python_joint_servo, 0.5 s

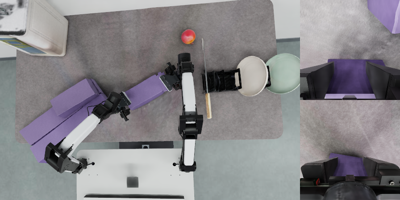R joints 0 139 118 -71 -23 -119, 460 -229 28, -3 40 -92, -88 -45 -16, 59. L joints -37 113 78 -36 8 25, 330 20 28, 15 -31 -94, 89 46 -1, 50. Camera 282 -216 1059, 7 10 -99, -3 -99 -10
right.servo_j([0.006, 2.426, 2.058, -1.244, -0.409, -2.084])
right.gripper.move(0.059)
left.servo_j([-0.643, 1.972, 1.354, -0.634, 0.135, 0.428])
left.gripper.move(0.050)

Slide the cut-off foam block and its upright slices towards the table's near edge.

right.servo_j([-0.010, 2.348, 1.916, -1.187, -0.417, -2.085])
right.gripper.move(0.060)
left.servo_j([-0.673, 1.959, 1.342, -0.615, 0.133, 0.417])
left.gripper.move(0.051)
